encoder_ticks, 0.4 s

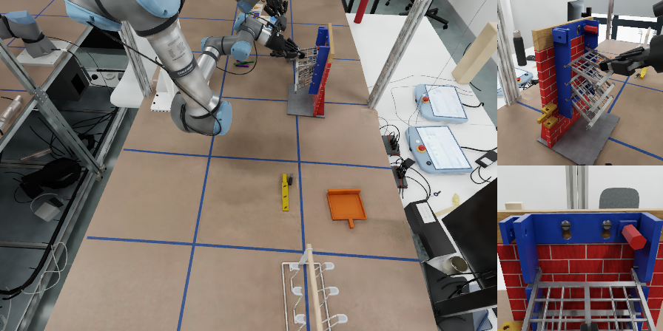R joints 21 -41 90 -81 39 72, 588 3 259, 91 -6 -41, -7 -100 0, 6. L joints -49 -96 -100 -177 -113 -24, 498 282 276, 41 -76 -50, -88 -47 0, 21. Camera 403 -1124 972, -2 58 -82, 100 6 1
2286,1584,3073,1126,2497,2866,6,1485,950,915,37,757,1772,21

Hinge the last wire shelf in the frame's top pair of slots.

2260,1570,3007,1247,2376,2841,18,1485,950,915,37,757,1772,21
